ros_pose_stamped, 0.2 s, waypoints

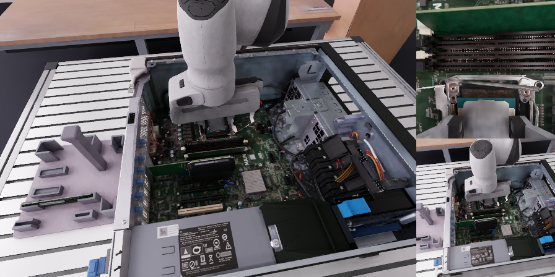R 280 159 46, -10 5 -99, 58 -81 -10, 39. Camera 576 294 434, -51 -27 -82, -47 88 0
pose: {position: {x: 0.2797, y: 0.1592, z: 0.0459}, orientation: {x: -0.950, y: -0.307, z: 0.042, w: 0.039}}
gripper: {position: 0.0393}

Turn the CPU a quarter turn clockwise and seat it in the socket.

pose: {position: {x: 0.2810, y: 0.1610, z: 0.0426}, orientation: {x: -0.950, y: -0.307, z: 0.042, w: 0.041}}
gripper: {position: 0.0361}
